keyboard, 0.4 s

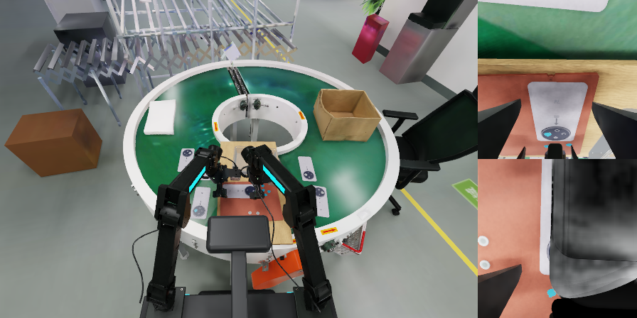R 87 830 518, 0 100 0, -7 0 100, 83. L -39 834 531, 38 93 2, -3 -1 100, 83. Camera 922, 2 76 64, 100 -2 0

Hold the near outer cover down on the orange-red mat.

R> a9 f6 s2 e3 L> f6
